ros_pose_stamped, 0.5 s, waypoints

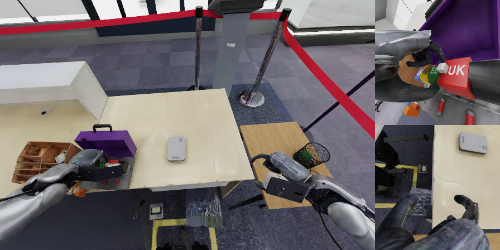R 359 -247 171, 12 58 -80, 98 4 17, 59, tips 73 75 133, 62 151 132, 38 110 68, 21 117 74, -1 120 70. L 435 338 61, 0 0 -100, -100 -4 0, 42, tips 54 -94 137, 44 -152 138, 17 -116 74, -1 -125 83, -22 -128 77. Camera 227 -33 638, 58 1 -82, -3 -100 -3
right_pose: {position: {x: 0.3585, y: -0.2468, z: 0.1714}, orientation: {x: -0.638, y: -0.704, z: -0.268, w: 0.161}}
right_gripper: {position: 0.0592}
right_thumb: {thumb_x: 0.0726, thumb_y: 0.0751, thumb_z: 0.1334}
right_index: {index_x: 0.0624, index_y: 0.1513, index_z: 0.1320}
right_middle: {middle_x: 0.0376, middle_y: 0.1103, middle_z: 0.0684}
right_ring: {ring_x: 0.0207, ring_y: 0.1168, ring_z: 0.0742}
right_little: {little_x: -0.0008, little_y: 0.1201, little_z: 0.0699}
left_pose: {position: {x: 0.4349, y: 0.3378, z: 0.0614}, orientation: {x: -0.720, y: 0.694, z: 0.002, w: 0.001}}
left_gripper: {position: 0.0420}
left_thumb: {thumb_x: 0.0542, thumb_y: -0.0937, thumb_z: 0.1365}
left_index: {index_x: 0.0439, index_y: -0.1520, index_z: 0.1382}
left_middle: {middle_x: 0.0169, middle_y: -0.1155, middle_z: 0.0744}
left_ring: {ring_x: -0.0007, ring_y: -0.1246, ring_z: 0.0835}
left_little: {little_x: -0.0223, little_y: -0.1280, little_z: 0.0773}

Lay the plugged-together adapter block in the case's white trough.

right_pose: {position: {x: 0.3584, y: -0.2467, z: 0.1713}, orientation: {x: -0.638, y: -0.704, z: -0.269, w: 0.161}}
right_gripper: {position: 0.0637}
right_thumb: {thumb_x: 0.0726, thumb_y: 0.0754, thumb_z: 0.1333}
right_index: {index_x: 0.0623, index_y: 0.1507, index_z: 0.1320}
left_pose: {position: {x: 0.4332, y: 0.3378, z: 0.0567}, orientation: {x: -0.720, y: 0.694, z: 0.003, w: 0.001}}
left_gripper: {position: 0.0287}
left_thumb: {thumb_x: 0.0542, thumb_y: -0.0931, thumb_z: 0.1367}
left_index: {index_x: 0.0439, index_y: -0.1517, index_z: 0.1381}
left_middle: {middle_x: 0.0169, middle_y: -0.1156, middle_z: 0.0743}
